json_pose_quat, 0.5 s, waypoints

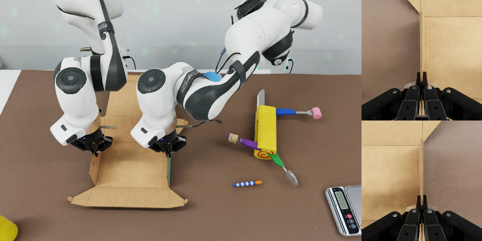R 600 -317 83, 0 -7 -100, -1 -100 7, 4. L 599 -77 82, -1 8 -100, -1 -100 -8, 4. Camera 1064 -33 896, -59 -1 -81, -1 100 0
{"right": {"position": [0.600, -0.317, 0.083], "rotation": [0.035, 0.999, -0.003, 0.001], "gripper": 0.004}, "left": {"position": [0.599, -0.077, 0.082], "rotation": [0.042, -0.999, 0.004, 0.003], "gripper": 0.004}}

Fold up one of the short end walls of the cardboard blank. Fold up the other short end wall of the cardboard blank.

{"right": {"position": [0.601, -0.316, 0.084], "rotation": [0.037, 0.999, -0.002, 0.000], "gripper": 0.000}, "left": {"position": [0.600, -0.080, 0.082], "rotation": [0.036, -0.999, 0.002, 0.001], "gripper": 0.044}}
